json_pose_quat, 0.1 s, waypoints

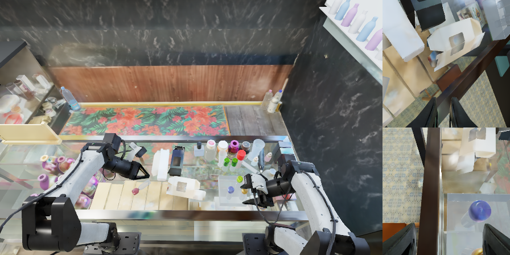R 144 -204 143, 1 76 -65, 100 -1 0, 56. L 225 189 137, 2 -69 -73, -43 -66 62, 14. Camera -106 -11 859, 63 2 -78, 1 -100 -1
{"right": {"position": [0.144, -0.204, 0.143], "rotation": [0.295, -0.646, -0.637, -0.299], "gripper": 0.056}, "left": {"position": [0.225, 0.189, 0.137], "rotation": [0.359, 0.907, -0.201, 0.089], "gripper": 0.014}}

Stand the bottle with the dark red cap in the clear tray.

{"right": {"position": [0.145, -0.204, 0.143], "rotation": [0.296, -0.648, -0.637, -0.294]}, "left": {"position": [0.227, 0.216, 0.129], "rotation": [0.311, 0.900, -0.266, 0.150], "gripper": 0.055}}
